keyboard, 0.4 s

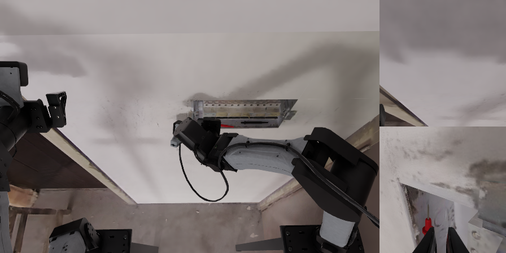R 48 751 360, 2 64 76, 6 -76 64, 11. L -319 481 295, -2 54 84, 100 1 1, 98. Camera 790, -1 91 42, 100 1 0

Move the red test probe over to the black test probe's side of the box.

R> f9 w3 x1
